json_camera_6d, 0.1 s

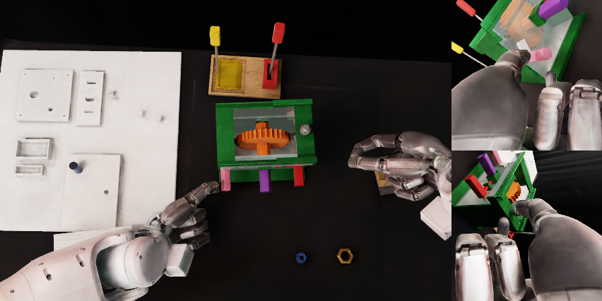R 208 15 785, -90 14 40, -36 26 -90, 22, tips -42 -82 196, -38 -107 195, -20 -78 101, 0 -78 92, 18 -85 81. L -20 74 905, 86 -49 12, 0 24 97, 34, tips -50 76 196, -47 120 196, -20 76 99, 0 77 93, 18 84 83. Camera 965, 0 -24 -97
{"right": {"position": [0.208, 0.015, 0.785], "rotation": [0.234, 0.954, 0.189, -0.356, 0.265, -0.896], "gripper": 0.022, "thumb": [-0.042, -0.082, 0.196], "index": [-0.038, -0.107, 0.195], "middle": [-0.020, -0.078, 0.101], "ring": [0.000, -0.078, 0.092], "little": [0.018, -0.085, 0.081]}, "left": {"position": [-0.020, 0.074, 0.905], "rotation": [0.505, 0.838, -0.206, 0.003, 0.237, 0.972], "gripper": 0.034, "thumb": [-0.050, 0.076, 0.196], "index": [-0.047, 0.120, 0.196], "middle": [-0.020, 0.076, 0.099], "ring": [0.000, 0.077, 0.093], "little": [0.018, 0.084, 0.083]}}

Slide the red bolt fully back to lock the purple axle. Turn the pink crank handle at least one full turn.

{"right": {"position": [0.202, 0.030, 0.800], "rotation": [-0.014, 0.997, 0.081, -0.282, 0.074, -0.956], "gripper": 0.031, "thumb": [-0.043, -0.080, 0.197], "index": [-0.039, -0.110, 0.196], "middle": [-0.020, -0.078, 0.101], "ring": [0.000, -0.078, 0.092], "little": [0.018, -0.085, 0.081]}, "left": {"position": [-0.020, 0.074, 0.905], "rotation": [0.505, 0.838, -0.206, 0.003, 0.237, 0.972], "gripper": 0.036, "thumb": [-0.050, 0.077, 0.196], "index": [-0.047, 0.119, 0.196], "middle": [-0.020, 0.076, 0.099], "ring": [0.000, 0.077, 0.093], "little": [0.018, 0.084, 0.083]}}
